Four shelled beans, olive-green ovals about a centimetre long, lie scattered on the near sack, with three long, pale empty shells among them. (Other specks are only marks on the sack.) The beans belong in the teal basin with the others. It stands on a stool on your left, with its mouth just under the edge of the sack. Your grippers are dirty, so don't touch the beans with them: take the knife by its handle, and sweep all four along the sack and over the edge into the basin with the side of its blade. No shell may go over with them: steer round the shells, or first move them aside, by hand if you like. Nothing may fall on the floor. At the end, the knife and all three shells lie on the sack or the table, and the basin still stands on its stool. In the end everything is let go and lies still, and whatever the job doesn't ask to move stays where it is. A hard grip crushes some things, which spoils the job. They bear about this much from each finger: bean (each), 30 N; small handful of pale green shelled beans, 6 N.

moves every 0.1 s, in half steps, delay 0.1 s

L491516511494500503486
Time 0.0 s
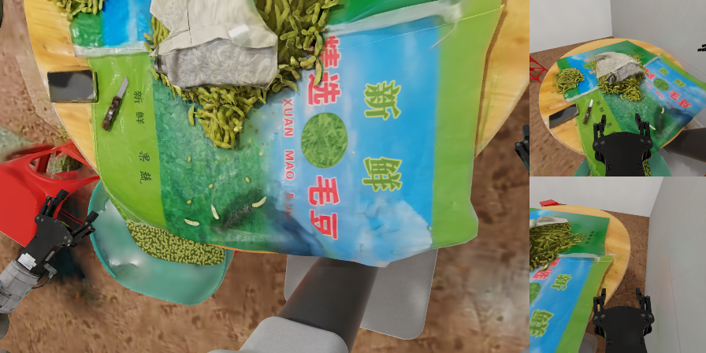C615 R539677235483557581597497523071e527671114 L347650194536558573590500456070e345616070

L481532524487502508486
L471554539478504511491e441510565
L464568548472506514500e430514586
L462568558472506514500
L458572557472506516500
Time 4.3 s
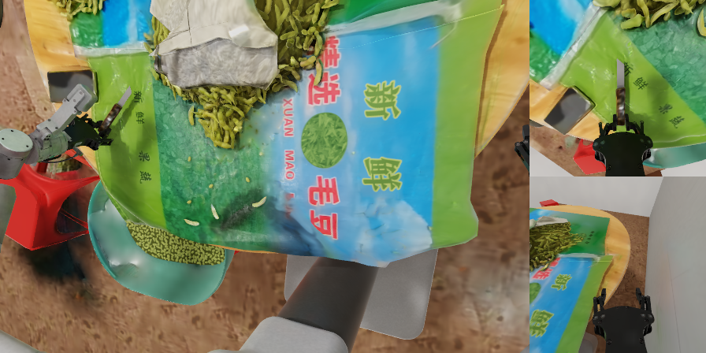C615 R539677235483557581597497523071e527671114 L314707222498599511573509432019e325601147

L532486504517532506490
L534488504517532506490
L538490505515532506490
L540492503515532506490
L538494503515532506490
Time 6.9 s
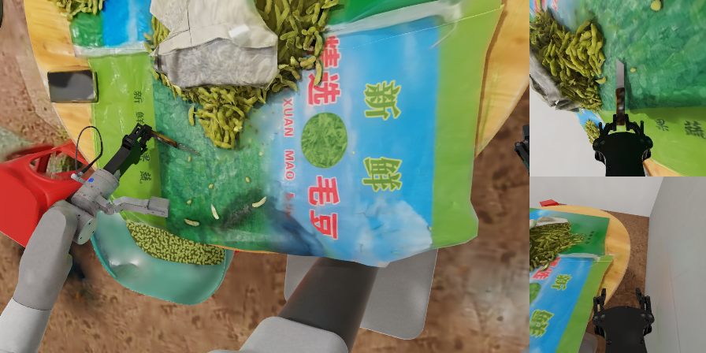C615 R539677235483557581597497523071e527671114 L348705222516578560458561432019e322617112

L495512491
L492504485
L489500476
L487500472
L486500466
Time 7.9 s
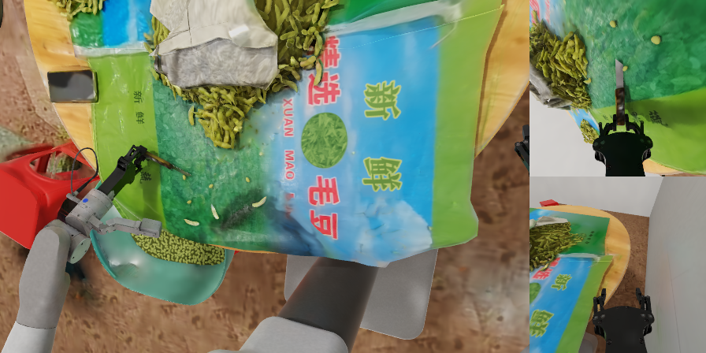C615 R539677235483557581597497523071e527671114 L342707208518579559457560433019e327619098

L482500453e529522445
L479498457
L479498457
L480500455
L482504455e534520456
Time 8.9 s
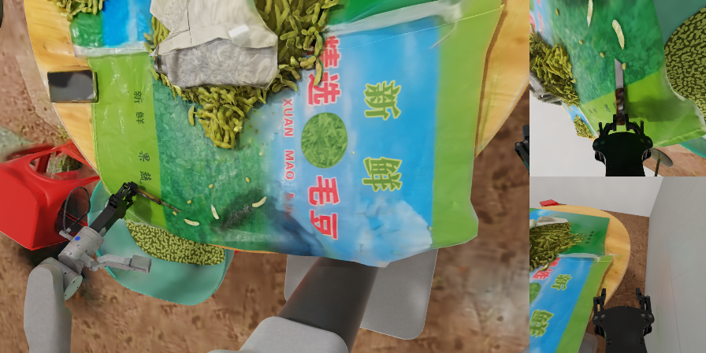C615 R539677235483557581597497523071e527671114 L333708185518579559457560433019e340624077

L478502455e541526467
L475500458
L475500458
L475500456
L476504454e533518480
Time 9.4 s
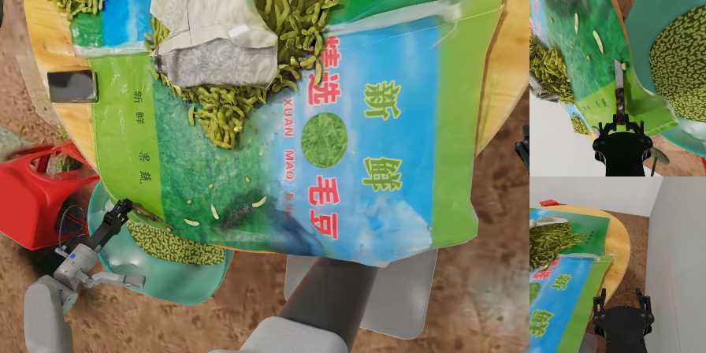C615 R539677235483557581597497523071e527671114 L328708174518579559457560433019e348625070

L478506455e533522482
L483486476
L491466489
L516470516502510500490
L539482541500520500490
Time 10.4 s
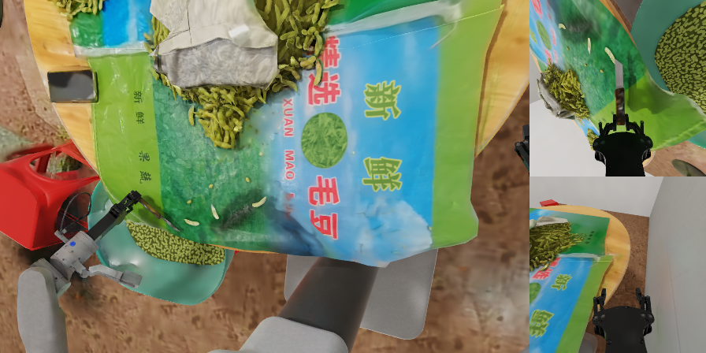C615 R539677235483557581597497523071e527671114 L341704184533579552440560447019e340626079

L579498589502536500490
L567502575502530498490e442478601
L554506564500524498490e451470596
L539518543498518502490
L530518534500514500490
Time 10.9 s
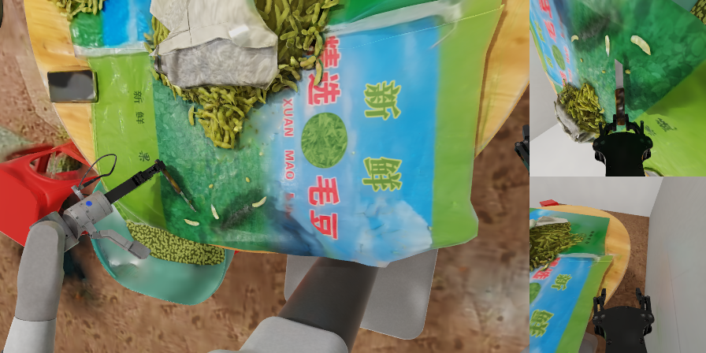C615 R539677235483557581597497523071e527671114 L357705203545579542429560464019e326624101

L516512516500508500490
L503504506
hold
hold
hold
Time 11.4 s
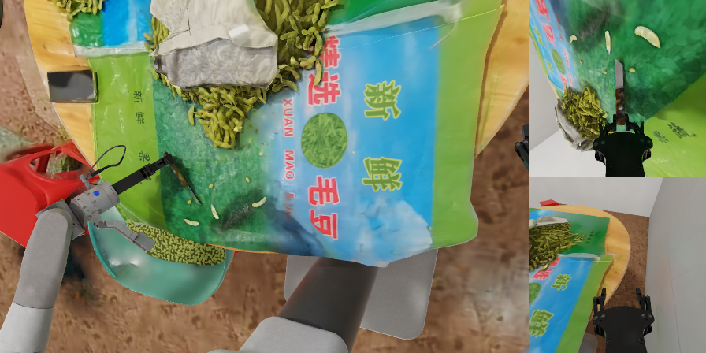C615 R539677235483557581597497523071e527671114 L360707206547579540427560468019e324622108

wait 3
L496500497504498501490
L490502497510496501490
L489502492508496499490
L485502490
L480502485
L476502485
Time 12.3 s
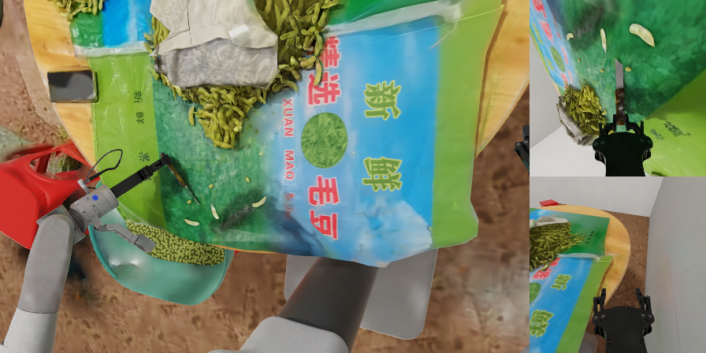C615 R539677235483557581597497523071e527671114 L358707205546577545427562469019e326624104

L472504480
L467504476
L461504471
L458504468
L461504473500494502490
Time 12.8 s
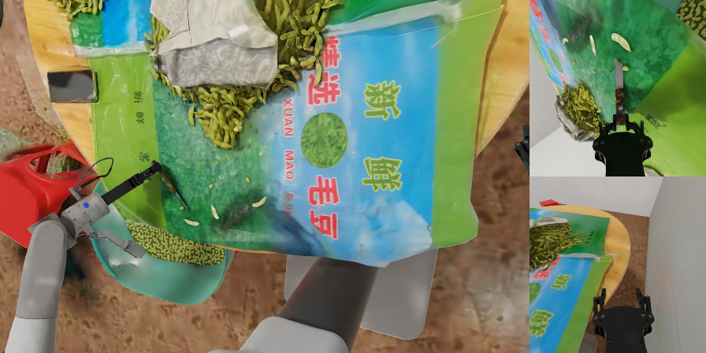C615 R539677235483557581597497523071e527671114 L351707199546577544427561470019e327624099

L465504477500492502490e505486480
L465502473498490502490e505482478
L460504467498488502490
L462504467498488500490
L464504469498490500490
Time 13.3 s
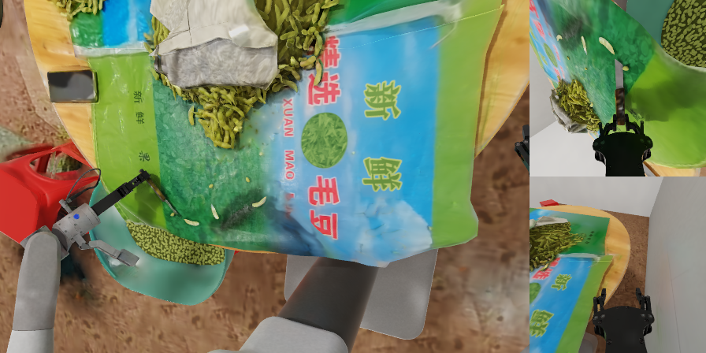C615 R539677235483557581597497523071e527671114 L342707194543577548430561464019e329622093

L463504471500492502490
L464504469500492502490
L460504465498494502490
L459504462498494502490
L458504464498494502490
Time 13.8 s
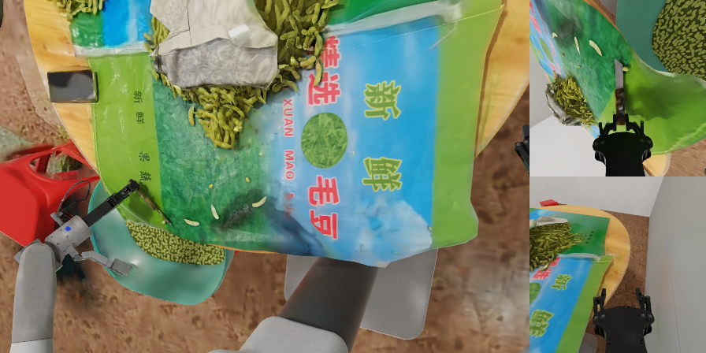C615 R539677235483557581597497523071e527671114 L334707187540577551432562460019e332622088

L460504465
L458506464
L459508462
L469492472
L484470486e510498483
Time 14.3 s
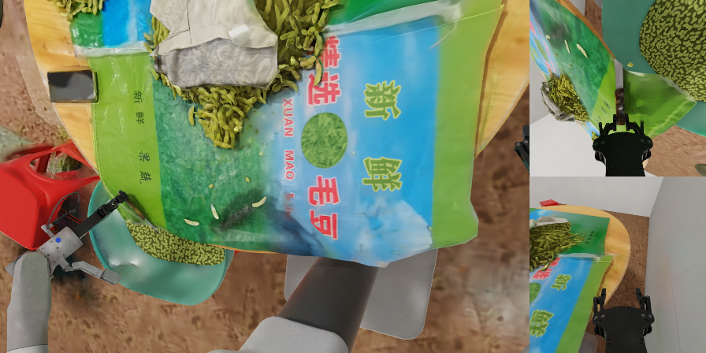C615 R539677235483557581597497523071e527671114 L325708179538577550432561458019e333620085

L518470514502502500490e507508491
L547482538502504500490
L575488556502510498490
L590494566500512500490
L596496571500512500490
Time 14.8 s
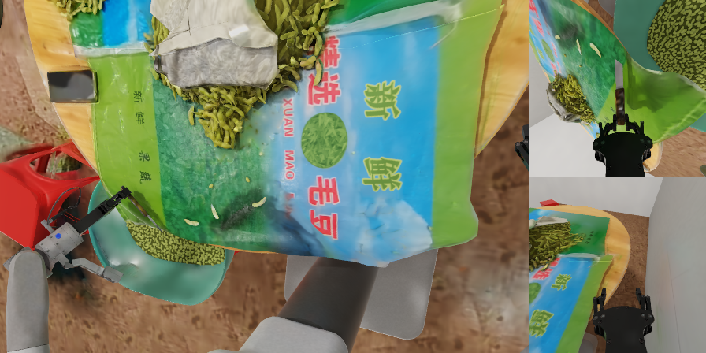C615 R539677235483557581597497523071e527671114 L334703186540578549431561460019e333621086

L598496569502514498490
L594498567502514500490
L594500567500514500490e466484576
L596498569500514500490e464474588
L594500565500514502490
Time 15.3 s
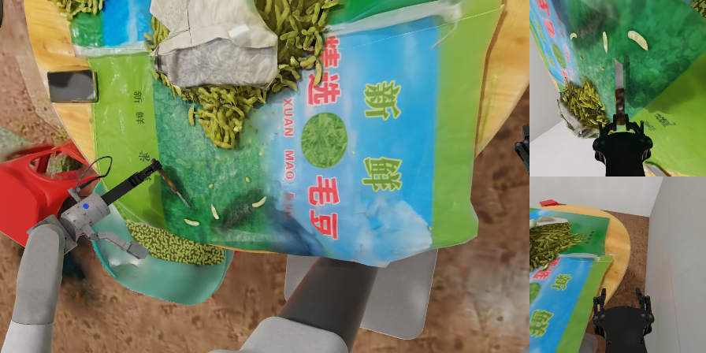C615 R539677235483557581597497523071e527671114 L357703204545577546428561467019e326621101

L582504553500512500490
L567510543500510500490
L548516533500508502490
L533522523500506502490
L517516508
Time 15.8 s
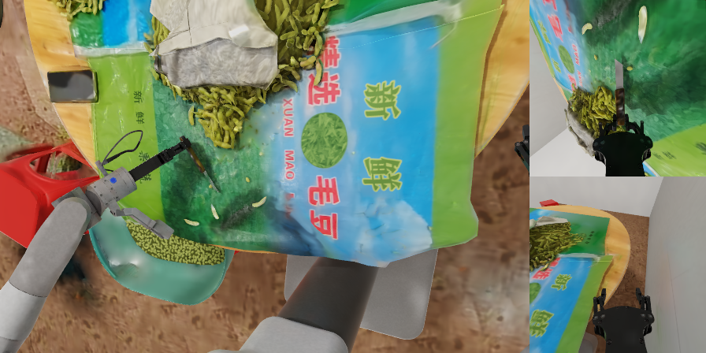C615 R539677235483557581597497523071e527671114 L375705217548576543426562473019e321612124

L504508497
L501502496
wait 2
L493506493498500500490
L485510490496498499490
L481508489
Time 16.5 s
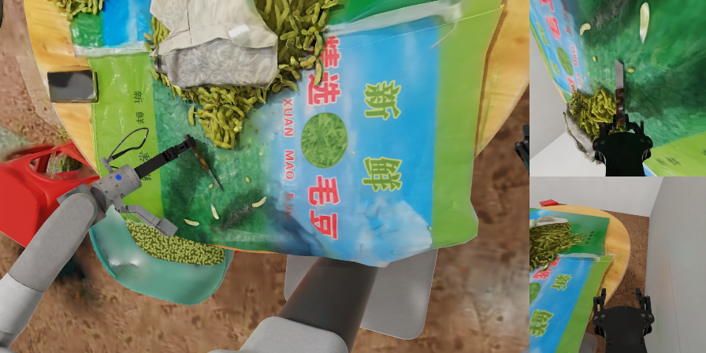C615 R539677235483557581597497523071e527671114 L375707216548577542425561473019e321609128

L481502489
L475500489
L469498488
L462498485
L458500482
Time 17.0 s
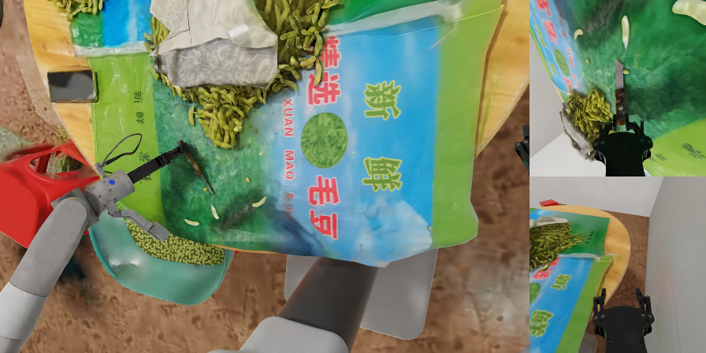C615 R539677235483557581597497523071e527671114 L369707212548578541425561472019e321613121

L456500480
L456500478502496500490
L456500478
L457500474500496500490
L455502474500494502490
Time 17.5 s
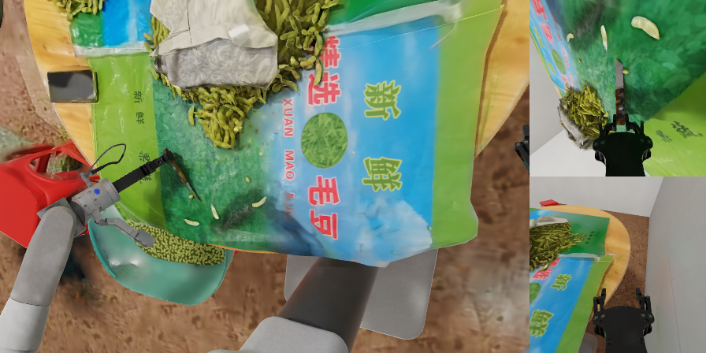C615 R539677235483557581597497523071e527671114 L359707207548577542426561472019e323618110

L455502474500494500490
L457502472498492500490
L455502472498490502490
L459502471500492502490
L461500471502492500490
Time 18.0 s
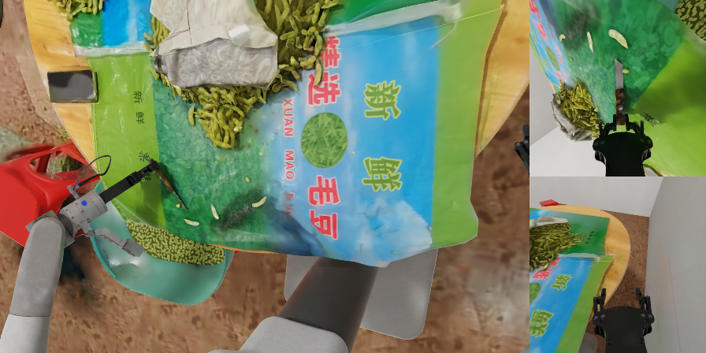C615 R539677235483557581597497523071e527671114 L349707200545578544427560467019e326621101

L465500473500490500490
L467502476500488500490
L465502473500488500490
L462502469500486500490
L462502467500486500490
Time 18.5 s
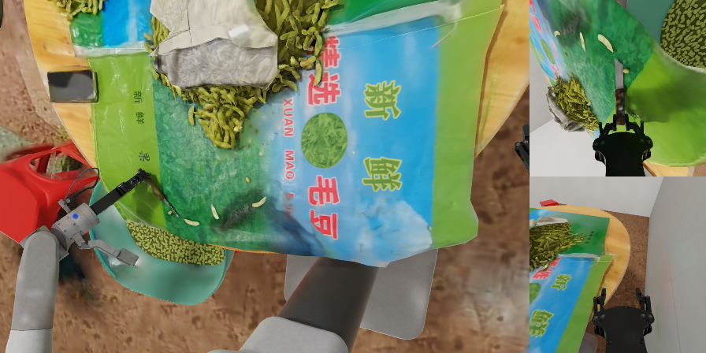C615 R539677235483557581597497523071e527671114 L341707194541577549431561461019e329622093

L464502465500486500490
L468502468498488502490
L471502472498490502490
L471502472500492502490e517510476
L468502468e517510476
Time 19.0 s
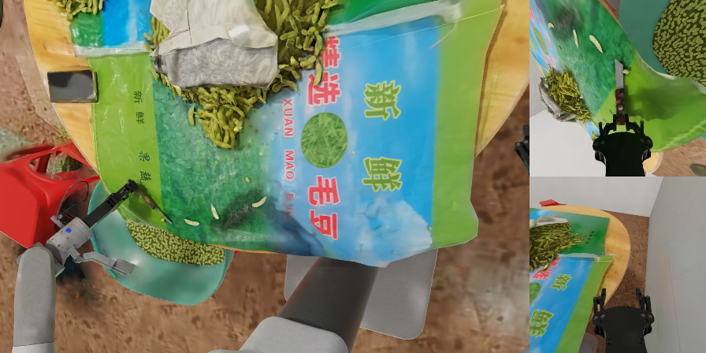C615 R539677235483557581597497523071e527671114 L333707186536577552435561454019e333622086

L462502465
L460504465500496500490
L461506463
L461506463
L477484477
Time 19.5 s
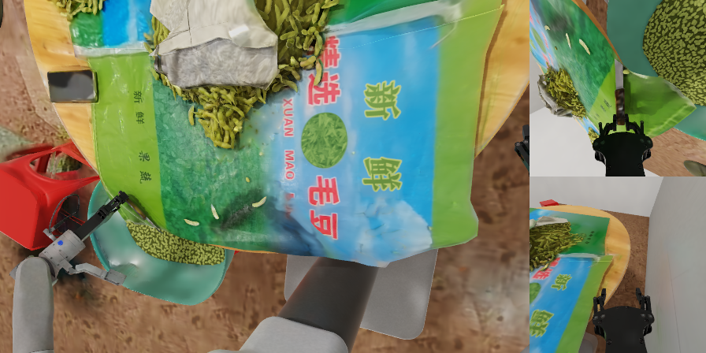C615 R539677235483557581597497523071e527671114 L325708178535577554436561453019e336622082

L495462493
L534466521502498502490
L562484538
L588488554504500503490
L597492561
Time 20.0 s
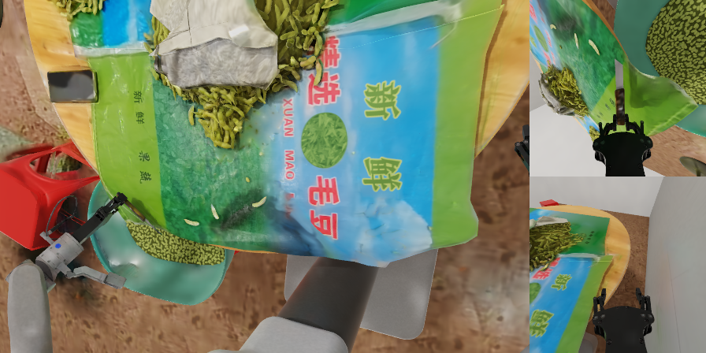C615 R539677235483557581597497523071e527671114 L331703181532578554437560451019e337622080

L605492562504502501490e501532510
L605492562e498534518
L605488564506500501490
L605490564
L607490562504502501490
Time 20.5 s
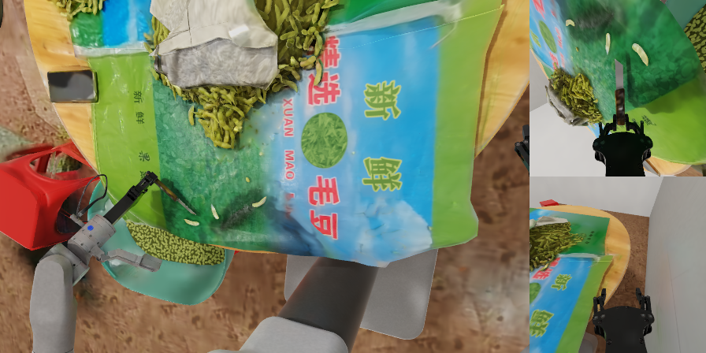C615 R539677235483557581597497523071e527671114 L355702197529578556436559451019e336628085

L605490562
L607490560504502503490
L605490562e458496605
L594494553504504501490e462490606
L573502544504504503490
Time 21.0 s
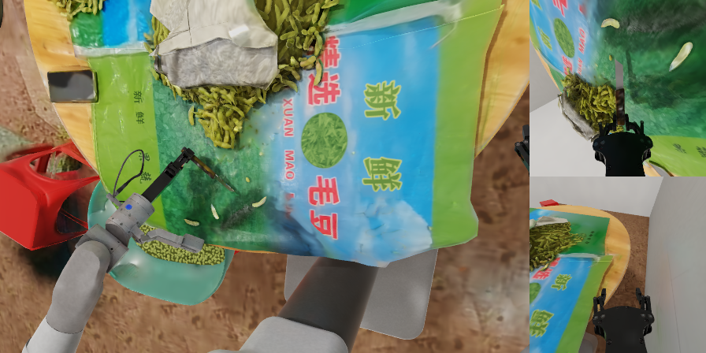C615 R539677235483557581597497523071e527671114 L379701212527577558436560451019e328631103

L554510531
L539512525
L520508517
L507500509
L499498504
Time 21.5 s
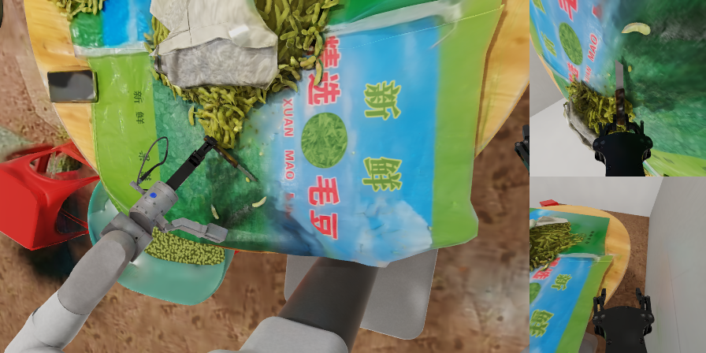C615 R539677235483557581597497523071e527671114 L390703218527576558435559453019e326633117

hold
hold
L500502500506498503490
L500504498512496504490
L504506488506498499490
L502508484502500498490
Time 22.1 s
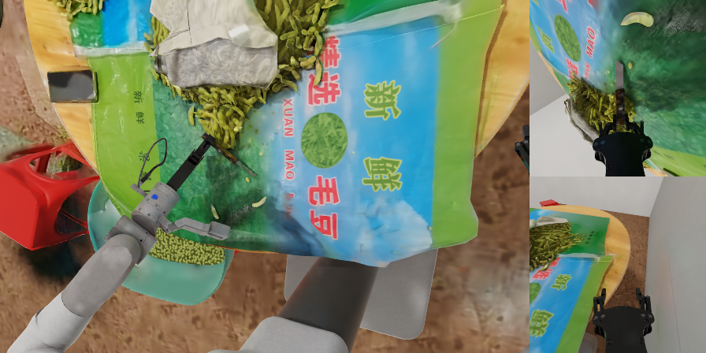C615 R539677235483557581597497523071e527671114 L389703218525574563435561455019e326633115

L495502489
L491500489
L493500491
L497502494498502502490
L501500496498506500490
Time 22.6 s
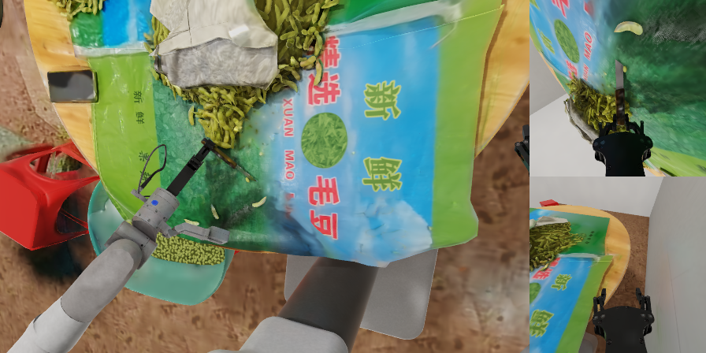C615 R539677235483557581597497523071e527671114 L388704216525573564435561455019e326631113

L500500498500508500490
L498500502500512500490
L500500500500514500490
L498500502502516502490
L500500500500518502490
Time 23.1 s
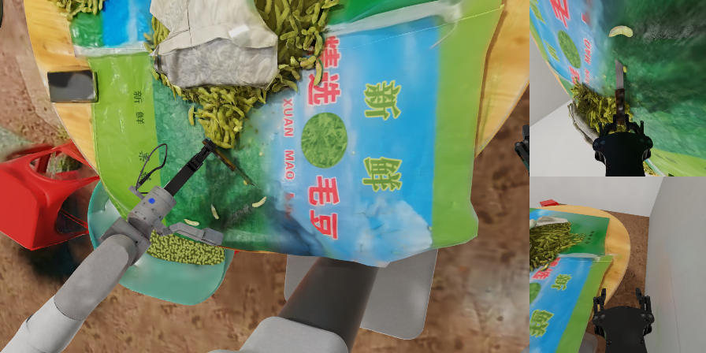C615 R539677235483557581597497523071e527671114 L389704216532573561431562462019e325628114

L498500502500516502490
L499500504500516500490
L500500502500518500490
L497500504500518502490
L500500502500518502490
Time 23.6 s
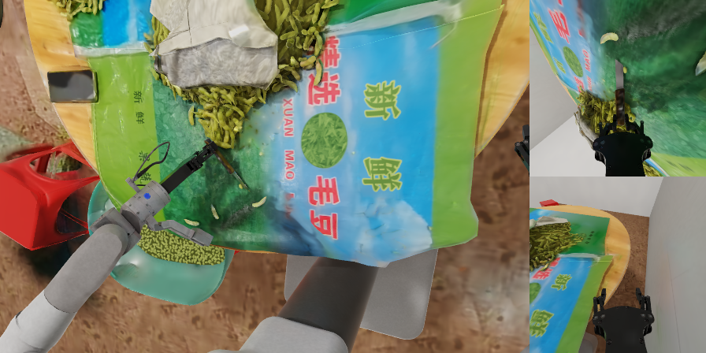C615 R539677235483557581597497523071e527671114 L390704215541573554426561473019e323624118

L500500502502518500490
L500500502502516500490
L500502502500514502490
L498502500500512502490
L494502499500510502490
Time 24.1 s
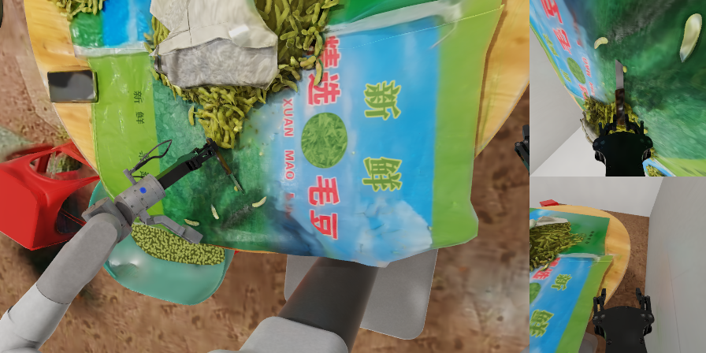C615 R539677235483557581597497523071e527671114 L391704216549573548423562485019e322622121

L477504493500508500490
L459506487
L452510482496502501490
L454512480494502501490
L452514484492500499490
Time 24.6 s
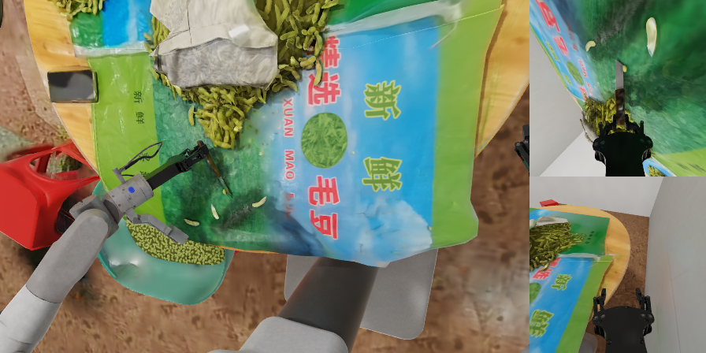C615 R539677235483557581597497523071e527671114 L384704213552573545422562489019e322619120

L449514485490500499490
L449514485490500499490
L451514488492498497490
L451510486496496499490
L450506483498494502490
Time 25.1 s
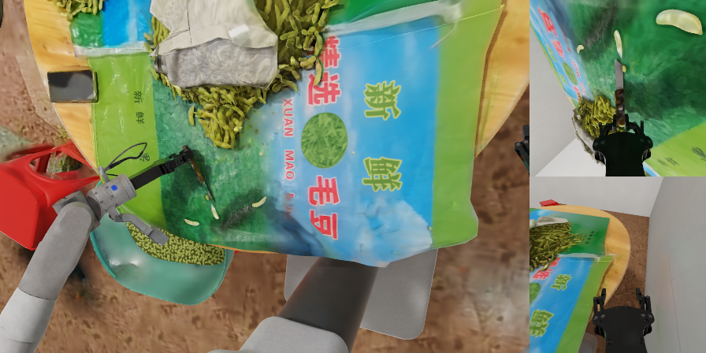C615 R539677235483557581597497523071e527671114 L373707210554574540424563485019e322620116

L452504482498494500490
L452502480500494500490
L452502480500494502490
L454502478498492500490
L454504478498490500490
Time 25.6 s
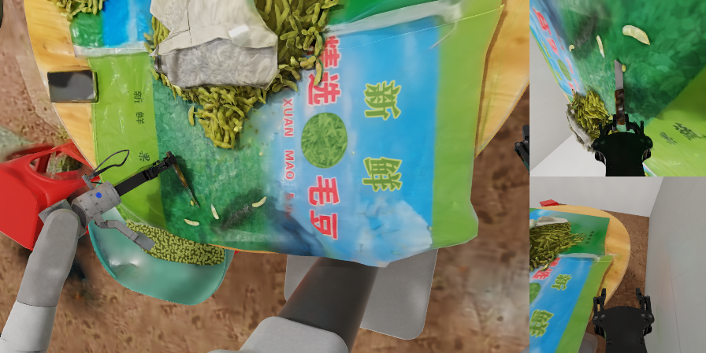C615 R539677235483557581597497523071e527671114 L361707205552575542425563482019e324623107

L454504478500488502490
L455504476500488502490
L455504474500488500490
L455504472498486500490
L456502470498486502490
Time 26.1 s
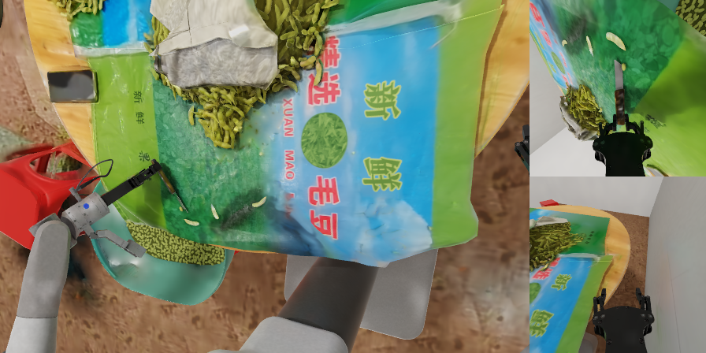C615 R539677235483557581597497523071e527671114 L351707200548574547427563474019e327624099

L456502470500486502490e510488467
L458502468500486500490e510486469
L462504467498488500490
L465504471498490500490
L463504471500494502490
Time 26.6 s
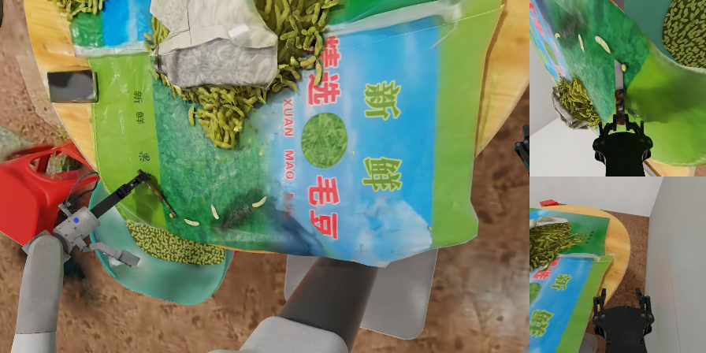C615 R539677235483557581597497523071e527671114 L341707193542574552430563466019e330623091

L460504467500496502490
L456504464
L456504464498496502490
L456504466498494502490
L458504466
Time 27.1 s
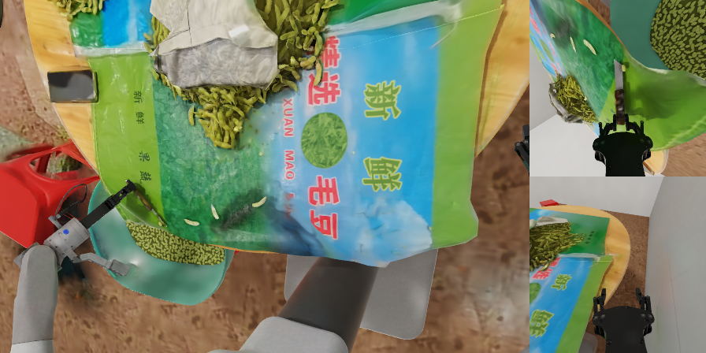C615 R539677235483557581597497523071e527671114 L332707186540574554431563464019e332622087

L458506466
L456506466498496502490e507506491
L467494474e510506487
L483470490
L492476499
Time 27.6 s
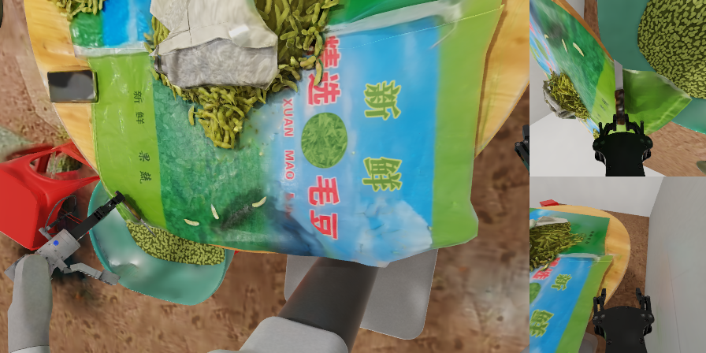C615 R539677235483557581597497523071e527671114 L323707179538575553432562461019e334621084

L498492498
L502498498
L500498500
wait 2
L498496512494496503490
L497492526487492506490
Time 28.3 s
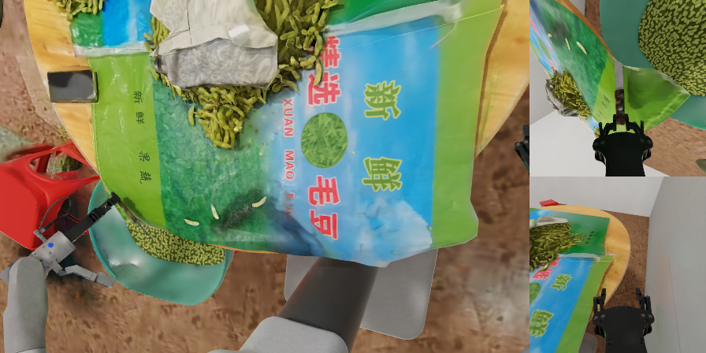C615 R539677235483557581597497523071e527671114 L322705178537576553432561460019e334620084

L498484548483490510490
L494484558476486513490
L496488564476486515490
L496494562474486517490
L497500556472486516490
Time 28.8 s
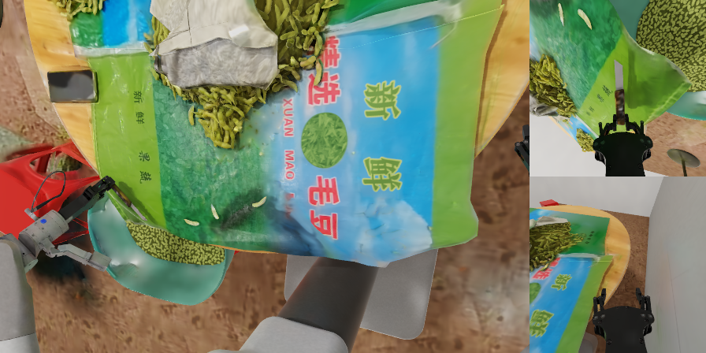C615 R539677235483557581597497523071e527671114 L319703190522589540434544439019e329620094

L496504558472488516490
L494504558472486516490
L493506556470486516490e479476612
L494514546472488514490e490476610
L494514546478488513490
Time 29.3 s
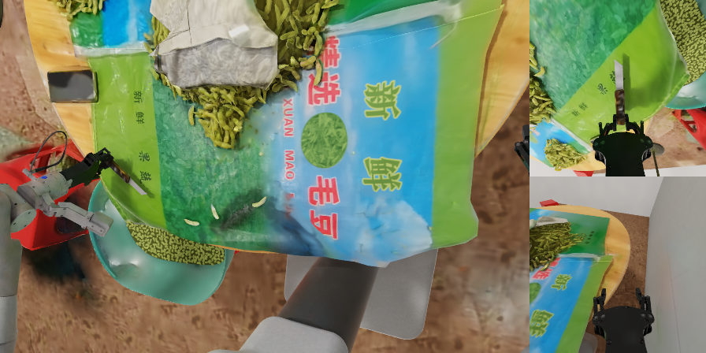C615 R539677235483557581597497523071e527671114 L318705203505599516440516421019e321611118

L494528531485492510490
L493542521489496507490
L496540503492498503490
L496526499
L496514497
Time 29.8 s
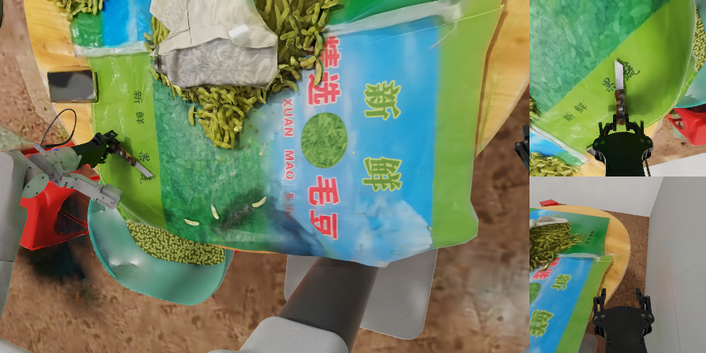C615 R539677235483557581597497523071e527671114 L317712210499600507444505417019e322606137

L498506498
hold
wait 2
L500502498500498502518
L500500500500498502518
L500500498500500500515
